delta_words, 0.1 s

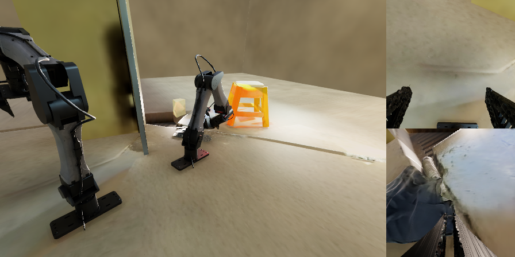R 72 480 1125, -62 57 54, 76 24 61, 10. L -563 197 606, -32 89 32, 72 0 70, 94. Camera 509, 0 40 92, 100 0 0

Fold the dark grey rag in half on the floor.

R right 4 up 28 away 5 tipaway 3 tipright 9 close 5
